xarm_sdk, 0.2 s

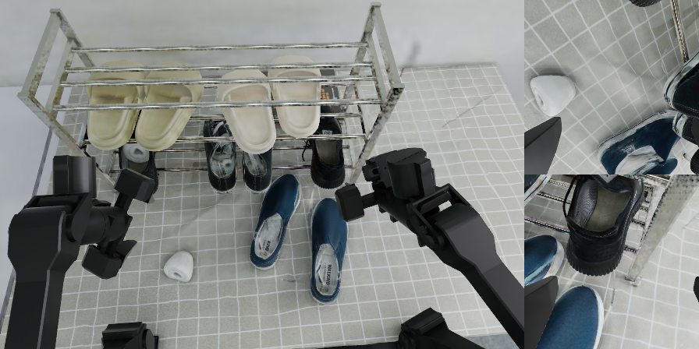R 296 -195 222, 70 13 -70, 27 -96 8, 86. L 223 263 224, 37 -22 -90, 80 -42 43, 85. Camera -20 37 864, 47 -2 -88, -4 -100 0
right.set_servo_cartesian([296.4, -194.6, 222.1, 173.1, -45.3, 20.4])
right.set_gripper_position(850)
left.set_servo_cartesian([223.2, 263.4, 224.4, 154.4, 1.1, 61.6])
left.set_gripper_position(840)

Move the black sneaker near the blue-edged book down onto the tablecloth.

left.set_servo_cartesian([248.5, 274.1, 213.9, 152.5, -10.0, 53.0])
left.set_gripper_position(850)
